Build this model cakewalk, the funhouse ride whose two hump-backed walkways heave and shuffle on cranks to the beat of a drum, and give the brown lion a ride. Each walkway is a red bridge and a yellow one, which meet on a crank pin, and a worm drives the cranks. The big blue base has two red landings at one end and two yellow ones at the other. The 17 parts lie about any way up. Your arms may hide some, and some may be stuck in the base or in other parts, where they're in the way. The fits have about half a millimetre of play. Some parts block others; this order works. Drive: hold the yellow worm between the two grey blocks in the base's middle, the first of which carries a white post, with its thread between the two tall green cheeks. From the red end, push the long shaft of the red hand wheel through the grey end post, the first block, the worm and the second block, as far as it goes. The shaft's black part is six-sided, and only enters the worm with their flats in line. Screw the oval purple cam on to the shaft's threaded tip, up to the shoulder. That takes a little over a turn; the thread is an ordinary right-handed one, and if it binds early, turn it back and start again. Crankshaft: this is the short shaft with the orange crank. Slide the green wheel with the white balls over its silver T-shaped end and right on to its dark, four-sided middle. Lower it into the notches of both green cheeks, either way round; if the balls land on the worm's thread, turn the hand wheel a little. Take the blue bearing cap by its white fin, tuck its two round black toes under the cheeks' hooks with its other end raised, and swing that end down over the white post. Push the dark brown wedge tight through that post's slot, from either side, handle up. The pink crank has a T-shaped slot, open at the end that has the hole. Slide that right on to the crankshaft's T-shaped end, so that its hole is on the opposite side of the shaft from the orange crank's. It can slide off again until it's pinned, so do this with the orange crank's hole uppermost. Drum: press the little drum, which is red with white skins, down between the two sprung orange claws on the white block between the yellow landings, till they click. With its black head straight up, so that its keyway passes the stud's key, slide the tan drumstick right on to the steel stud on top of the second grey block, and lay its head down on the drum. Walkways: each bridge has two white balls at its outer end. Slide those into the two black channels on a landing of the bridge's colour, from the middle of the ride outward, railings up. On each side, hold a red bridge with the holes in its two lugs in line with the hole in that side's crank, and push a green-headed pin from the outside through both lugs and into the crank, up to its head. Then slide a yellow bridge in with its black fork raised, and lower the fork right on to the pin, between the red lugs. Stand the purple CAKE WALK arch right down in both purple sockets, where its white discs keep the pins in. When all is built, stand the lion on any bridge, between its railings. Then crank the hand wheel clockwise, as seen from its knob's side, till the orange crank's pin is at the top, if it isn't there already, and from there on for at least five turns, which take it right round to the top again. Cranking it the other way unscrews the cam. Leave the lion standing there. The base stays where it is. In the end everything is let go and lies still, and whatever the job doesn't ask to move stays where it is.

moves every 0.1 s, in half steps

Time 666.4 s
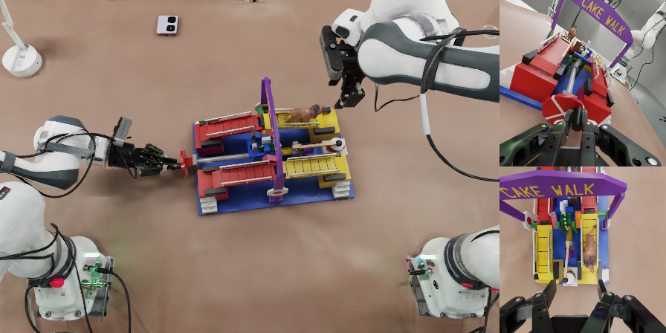C569 R554696372482598493486504599066e628590281 L445739341594534491511447416017e324621318

L506510466
L506510466
L506514466
L506516468
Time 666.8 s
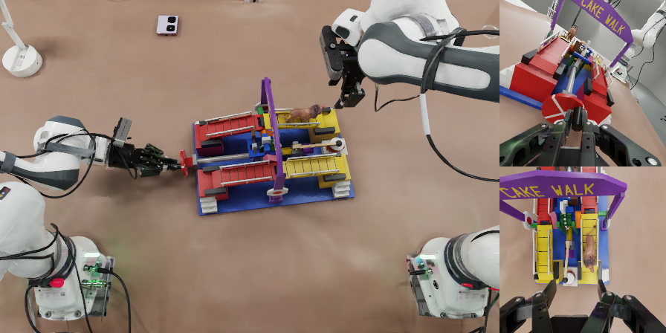C569 R554696372482598493486504599066e628590281 L445739341594534491511448415017e324621318

L505520471e501512514
L505524473e499516518
L504530479
L503530485
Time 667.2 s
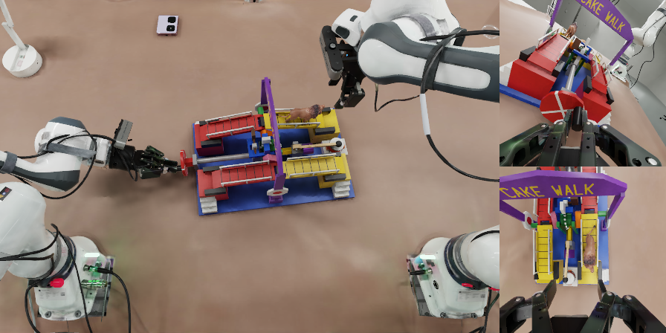C569 R554696372482598493486504599066e628590281 L445740340593534491511447416017e325622319

L502530489
L503530493
L502532498
L502534502
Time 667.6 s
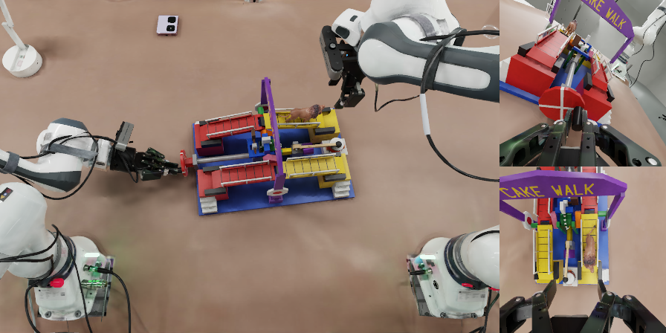C569 R554696372482598493486504599066e628590281 L445742339593534490510447416017e325623321

L501532504
L501528504
L501524506
L501522506
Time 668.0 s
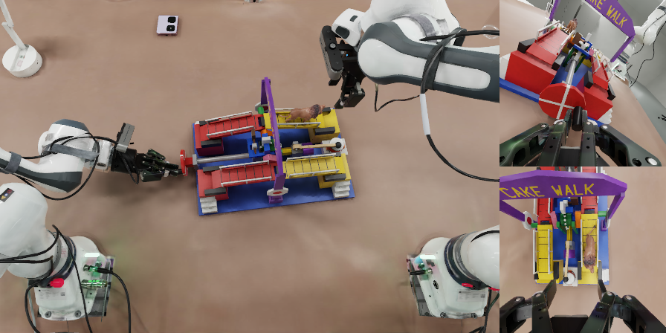C569 R554696372482598493486504599066e628590281 L445743338593534490510446416017e325624322

L501520506
L501520506
L501520506
L501520506
L501520506
L501518506
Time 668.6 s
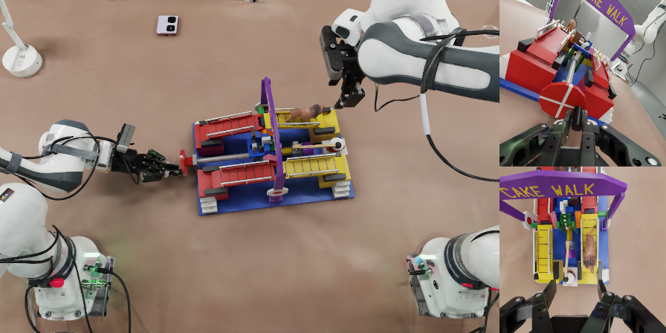C569 R554696372482598493486504599066e628590281 L445744338593534490510448415017e325625323

L501514506
L501508508
L501502506
L501500506
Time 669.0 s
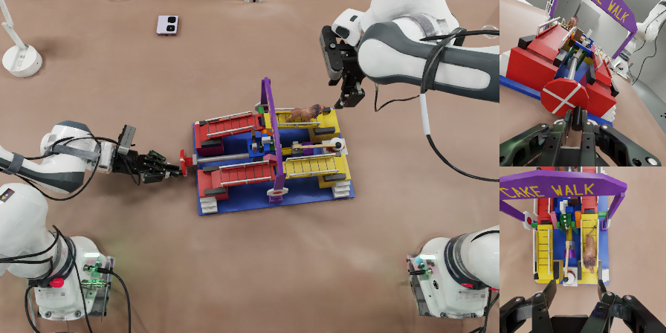C569 R554696372482598493486504599066e628590281 L445746338593535490510448415017e323627324

L501498506
L501498506
L501498506
L501498506
L501498506
L501498506
L501498506
L501498506
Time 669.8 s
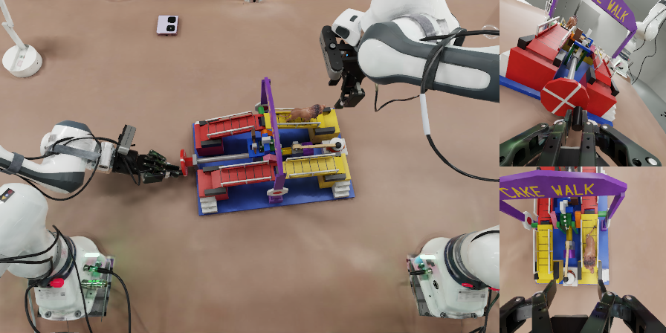C569 R554696372482598493486504599066e628590281 L445746338593535490510449415017e323628324

L500508512
L497518517
L496522533
L495524548
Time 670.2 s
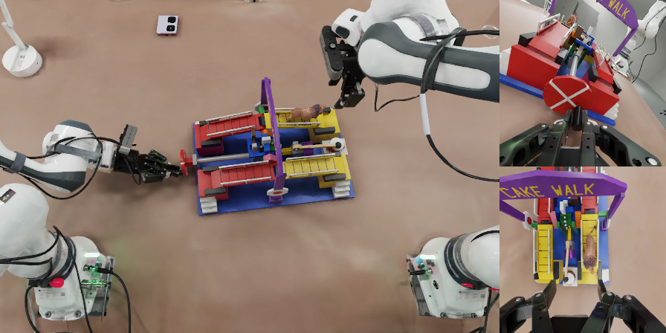C569 R554696372482598493486504599066e628590281 L445749340593535489509449414017e324629326

L493518558
L492512567
L492504567498494498490
L491496563497494496490
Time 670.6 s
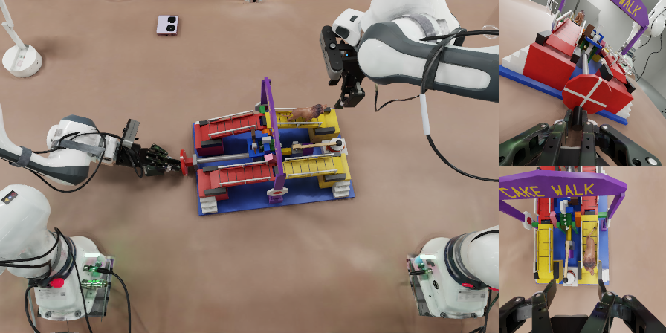C569 R554696372482598493486504599066e628590281 L444752347592536489510450414017e325632329

L495490548497494496490
L494494536
L494498534
L493498538
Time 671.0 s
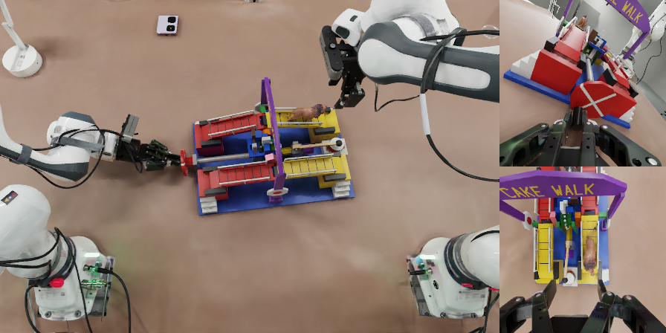C569 R554696372482598493486504599066e628590281 L444751350593535489509449415017e325632329

L494498542
L492500544
L492500546
L493500548
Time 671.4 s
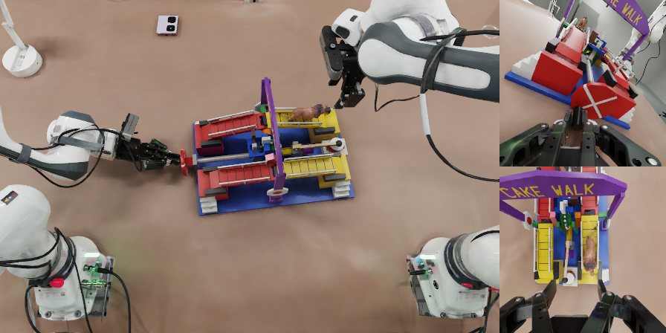C569 R554696372482598493486504599066e628590281 L444751350593534488509448415017e325632329

L493500548
L491500551
L492498552
L492498552
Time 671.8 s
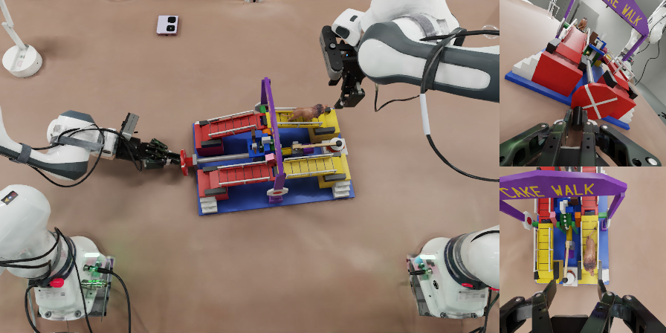C569 R554696372482598493486504599066e628590281 L444751350593534488508447415017e325632329

L492496552
L492496552503496504490
L492494552503496504490
L491492551503494504490
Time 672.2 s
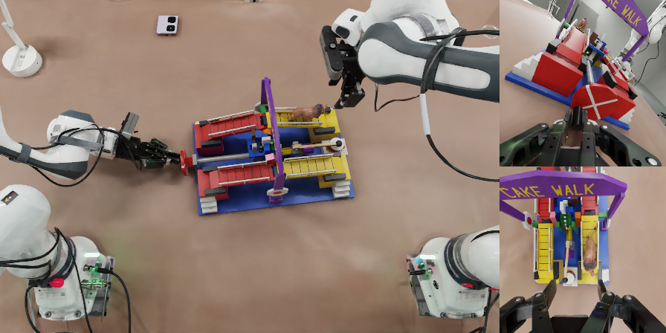C569 R554696372482598493486504599066e628590281 L444751351593534488508447416017e325632329

L493490548503494504490
L492486546503494504490
L494482542503494504490
L493476538503494504490
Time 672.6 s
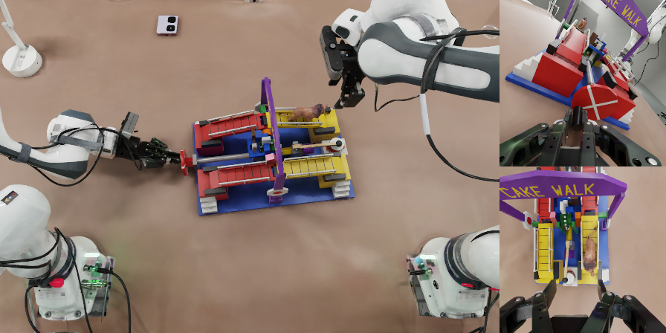C569 R554696372482598493486504599066e628590281 L444750351593534487508447415017e325631329

L494470532503494504490
L495462525502494502490
L496454521502494502490
L495448517500494502490
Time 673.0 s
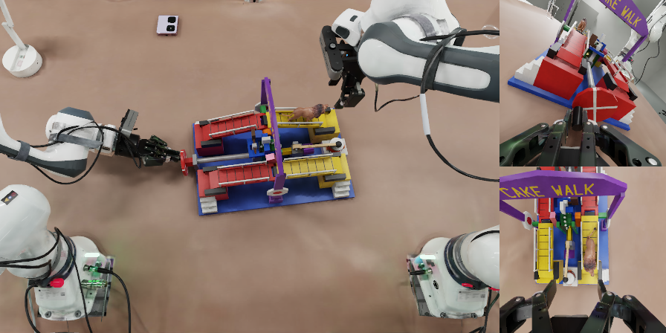C569 R554696372482598493486504599066e628590281 L444749352593535488508449414017e326629328

L496444503500492500490
L498442490498492500490
L501446473496492499490
L502450457496494499490
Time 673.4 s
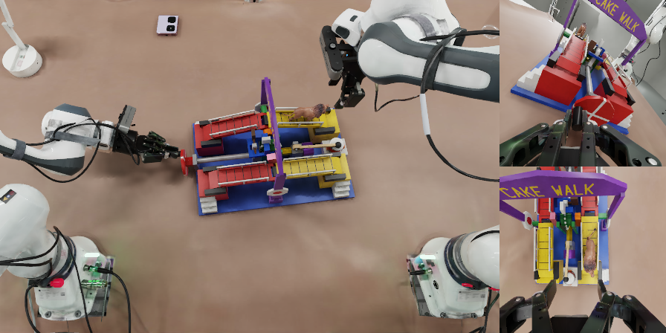C569 R554696372482598493486504599066e628590281 L444744353593536489509450414017e327625325

L503456442496496499490
L505462430
L508468421
L508474413
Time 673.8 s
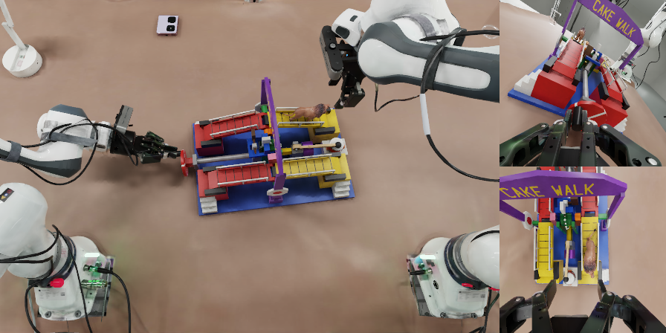C569 R554696372482598493486504599066e628590281 L444740352593535492511450414017e326622321

L507482409
L509488405
L509494405494504501490
L508498403494504503490
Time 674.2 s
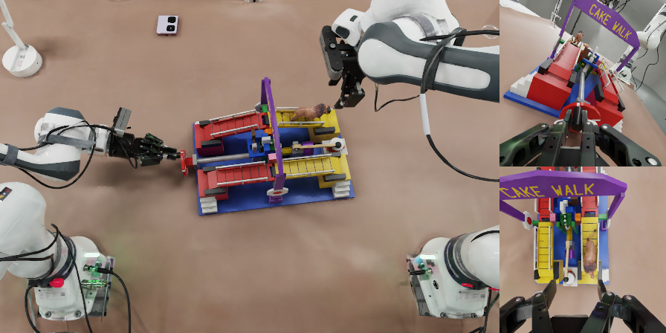C569 R554696372482598493486504599066e628590281 L444738349594534494512450414017e325621319

L508502403494506503490
L510504400495506505490
L508508403495506505490
L509512405493508505490
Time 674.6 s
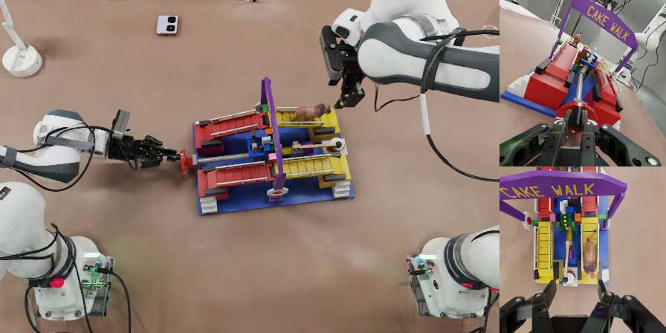C569 R554696372482598493486504599066e628590281 L444738348594533494512450414017e324621318

L509516407493508505490
L507518409493508505490
L508522413493508507490
L508526415493508507490
L507532417493508507490
L508538421493508507490
L506540422493508507490
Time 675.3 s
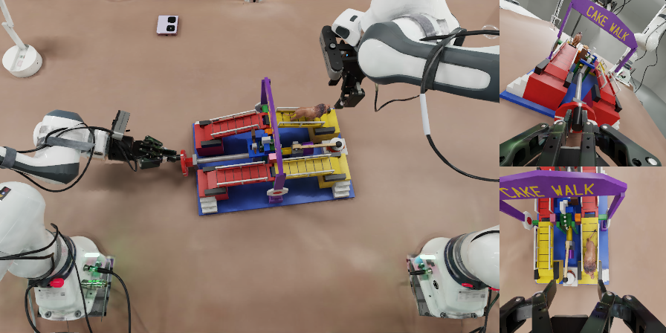C569 R554696372482598493486504599066e628590281 L444737348595532495512450414017e324621318

L506544426493508507490e522506528
L507550428493508507490e522508532
L505554430494510509490
L505554430496510511490
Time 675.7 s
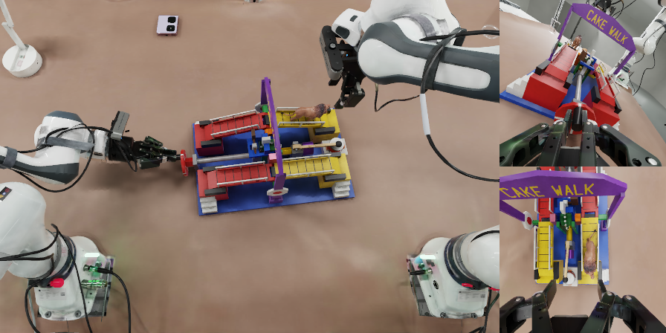C569 R554696372482598493486504599066e628590281 L444738348596529495511449415017e324622319

L505554430497510515490
L505554430497510517490
L505554430495510517490
L505554430495510517490
L505554430495510517490
L505554430495510517490
L505554430495510517490
L505554430495510517490
L505554430495510517490
L505554430495510517490
L505554430495510517490
L505554430495510517490
L505554430495510517490
L500500500500500500490
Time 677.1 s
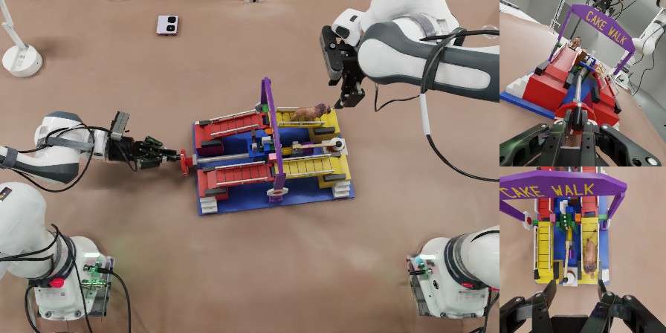C569 R554696372482598493486504599066e628590281 L444738348596528495510449414017e324622319

hold
L501492494
L504490487
L503488483e500490490
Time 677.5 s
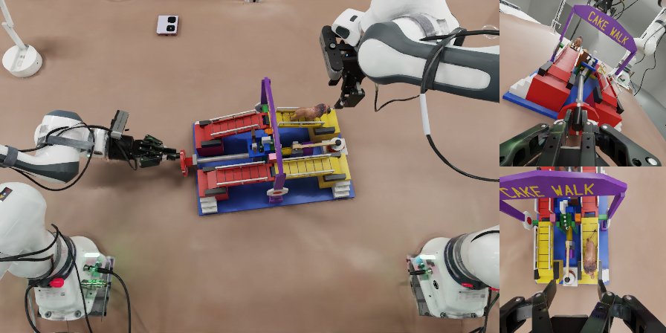C569 R554696372482598493486504599066e628590281 L444738349596529495511450414017e324622320

L503488483e500490490
L503488483
L503488483
L503488483
L503488483
L503488483
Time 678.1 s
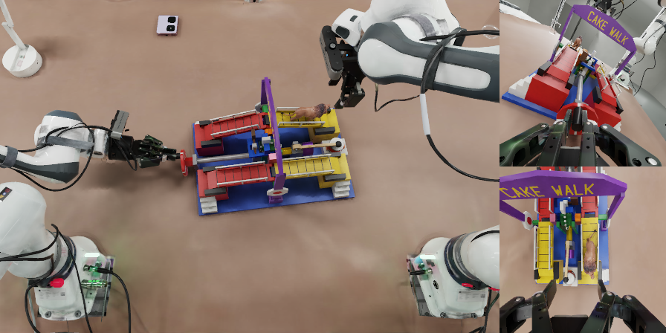C569 R554696372482598493486504599066e628590281 L444738348596529495511450414017e324622319

L504490487
L502492491
L501494496
L502496498
